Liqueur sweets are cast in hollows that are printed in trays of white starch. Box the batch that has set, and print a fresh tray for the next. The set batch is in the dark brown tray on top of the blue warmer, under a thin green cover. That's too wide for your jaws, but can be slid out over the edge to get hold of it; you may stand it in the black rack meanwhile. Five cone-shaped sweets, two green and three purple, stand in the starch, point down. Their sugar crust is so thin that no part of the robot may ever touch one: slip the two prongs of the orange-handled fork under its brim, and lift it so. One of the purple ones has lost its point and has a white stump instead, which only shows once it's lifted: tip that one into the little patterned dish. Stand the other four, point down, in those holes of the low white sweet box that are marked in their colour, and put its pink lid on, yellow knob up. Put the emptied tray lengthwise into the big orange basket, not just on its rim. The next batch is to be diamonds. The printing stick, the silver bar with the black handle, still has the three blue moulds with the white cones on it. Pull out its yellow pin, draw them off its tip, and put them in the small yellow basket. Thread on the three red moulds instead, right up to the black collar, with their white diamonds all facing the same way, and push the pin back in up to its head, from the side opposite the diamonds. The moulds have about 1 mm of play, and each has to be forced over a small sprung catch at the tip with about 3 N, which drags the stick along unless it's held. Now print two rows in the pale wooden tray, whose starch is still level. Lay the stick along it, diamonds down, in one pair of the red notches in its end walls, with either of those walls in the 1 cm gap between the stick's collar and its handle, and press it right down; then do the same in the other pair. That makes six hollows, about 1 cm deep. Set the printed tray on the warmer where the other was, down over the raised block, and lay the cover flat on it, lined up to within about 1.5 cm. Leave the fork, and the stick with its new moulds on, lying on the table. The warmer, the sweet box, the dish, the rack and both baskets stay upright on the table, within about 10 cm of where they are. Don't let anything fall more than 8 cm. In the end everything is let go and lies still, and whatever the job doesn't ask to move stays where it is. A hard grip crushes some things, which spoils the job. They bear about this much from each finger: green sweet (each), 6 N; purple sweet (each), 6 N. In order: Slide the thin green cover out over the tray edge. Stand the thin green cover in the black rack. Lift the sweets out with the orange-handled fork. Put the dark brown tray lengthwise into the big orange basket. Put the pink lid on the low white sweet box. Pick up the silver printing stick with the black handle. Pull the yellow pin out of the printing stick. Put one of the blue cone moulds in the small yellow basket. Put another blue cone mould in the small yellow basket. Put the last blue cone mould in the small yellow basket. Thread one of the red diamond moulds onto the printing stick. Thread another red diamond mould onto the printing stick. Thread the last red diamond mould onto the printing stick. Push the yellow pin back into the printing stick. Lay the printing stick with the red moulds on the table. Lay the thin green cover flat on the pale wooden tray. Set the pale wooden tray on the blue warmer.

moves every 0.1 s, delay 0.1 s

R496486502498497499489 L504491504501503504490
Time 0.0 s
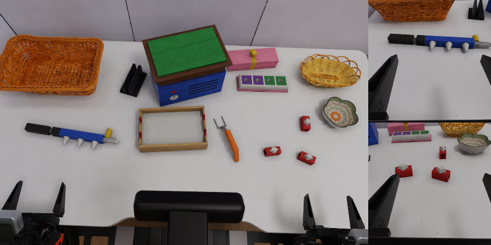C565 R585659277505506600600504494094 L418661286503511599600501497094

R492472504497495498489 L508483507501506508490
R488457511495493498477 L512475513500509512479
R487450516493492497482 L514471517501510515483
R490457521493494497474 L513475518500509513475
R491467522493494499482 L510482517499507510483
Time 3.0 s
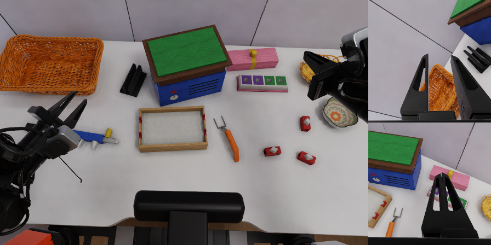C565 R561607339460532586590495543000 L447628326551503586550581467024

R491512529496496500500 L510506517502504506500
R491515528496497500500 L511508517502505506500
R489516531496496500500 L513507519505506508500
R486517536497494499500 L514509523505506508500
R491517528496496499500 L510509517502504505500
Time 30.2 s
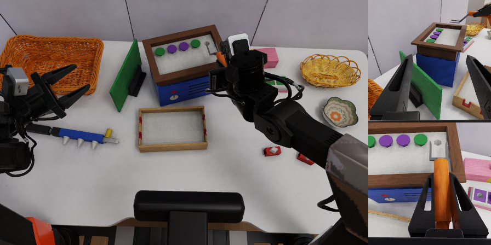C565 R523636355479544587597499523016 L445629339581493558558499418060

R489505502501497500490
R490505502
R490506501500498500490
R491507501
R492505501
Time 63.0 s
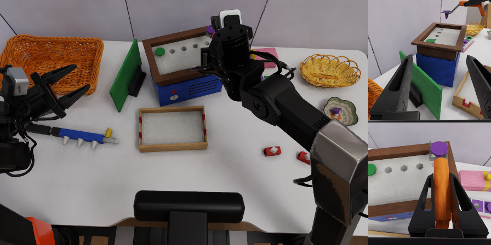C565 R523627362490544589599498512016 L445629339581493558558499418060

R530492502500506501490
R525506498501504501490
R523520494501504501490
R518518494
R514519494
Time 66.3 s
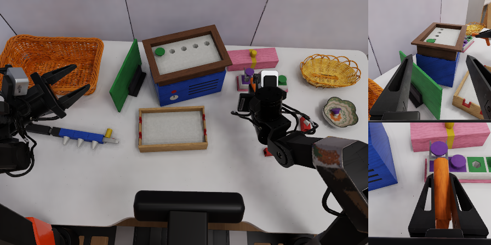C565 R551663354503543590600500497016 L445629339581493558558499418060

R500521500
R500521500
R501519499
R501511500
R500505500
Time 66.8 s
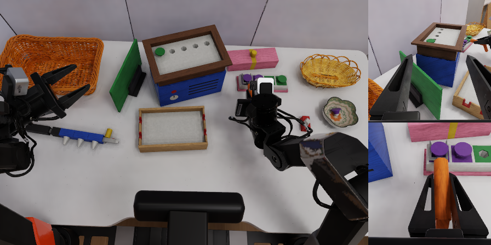C565 R551671354503543590600499497016 L445629339581493558558499418060

R499500493
R499498485
R499497475
R498496468
R498496478
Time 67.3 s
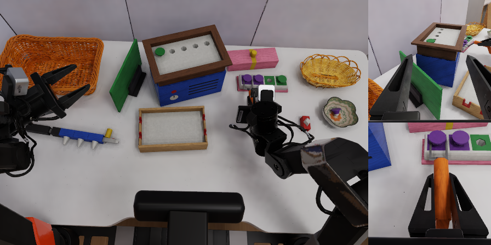C565 R552672348503544590600499497016 L445629339581493558558499418060

R498496491
R493485493500499501490
R487475488500497500490
R479456483501495501490
R476446479502494501490
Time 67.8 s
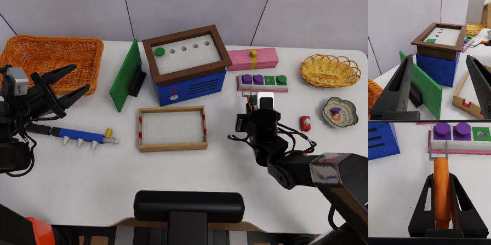C565 R549667341501546589600498500016 L445629339581493558558499418060

R474440477503493502490
R474440477503493503490
R467447483502493502490
R460453489502493501490
R459466496501493501490
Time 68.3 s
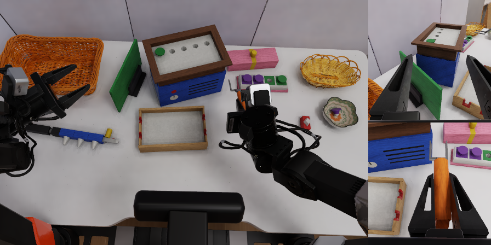C565 R535643332491545589599498510016 L445629339581493558558499418060

R462477500500494500490
R464484502500495499490
R475491501500497500490
R475491501499496500490
R471487501499496499490
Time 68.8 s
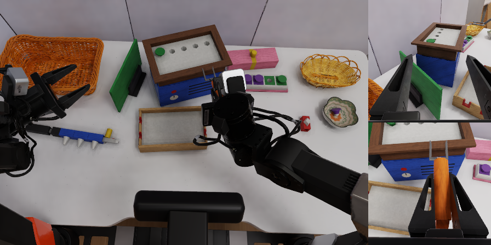C565 R520632332484544588598499519016 L445629339581493558558499418060

R464481501500495499490
R475490500500496499490
R475499506500496499490
R469504511499496499490
R471504510499497500490
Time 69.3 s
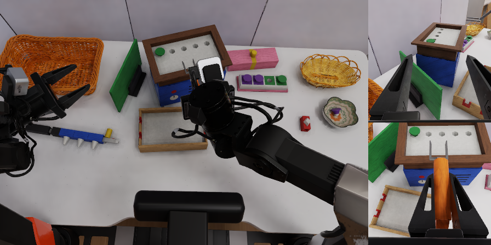C565 R507626335478543587597499525016 L445629339581493558558499418060

R477515515
R482522519
R484521519
R488519517
R492512511
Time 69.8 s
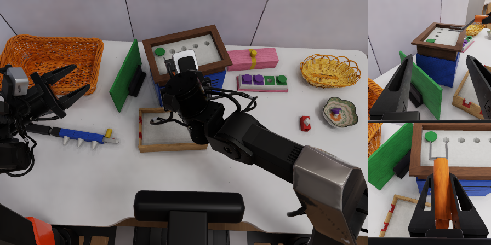C565 R497633342476544586596498528016 L445629339581493558558499418060

R494509509
R494507508
R494507507
R495507506
R496506505
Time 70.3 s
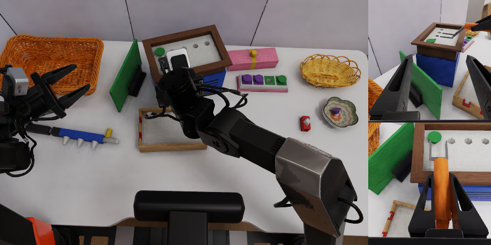C565 R494637346476544586596498528016 L445629339581493558558499418060

R496504505
R496504505
R496505505
R497503504
R499501502
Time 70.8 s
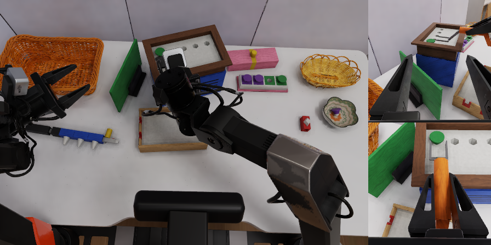C565 R493640348476545586596498527016 L445629339581493558558499418060

hold
hold
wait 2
R500505500501500501490
R501512500502500501490
R501515501
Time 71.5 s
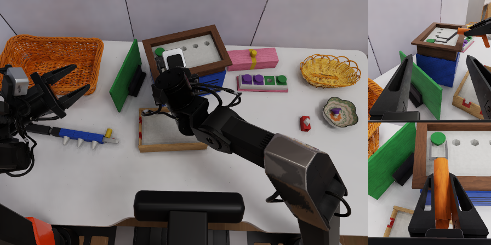C565 R492641349476543587596499528016 L445629339581493558558499418060

R500513503
R498506506
R497504508499500499490
R497502509
R497502509
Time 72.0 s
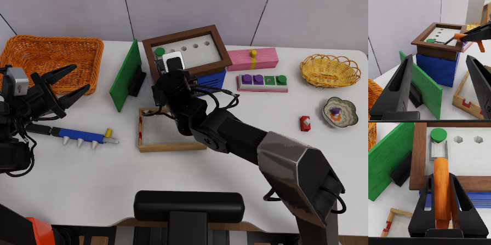C565 R492644351476543587596499528016 L445629339581493558558499418060

R497503510
R496503511
R496502512
R496502512
R498498507
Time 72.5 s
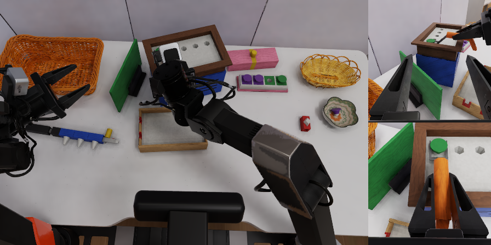C565 R490643357476543587596499528016 L445629339581493558558499418060

R499495502
R499479500
R499464500
R499471500
R499488500
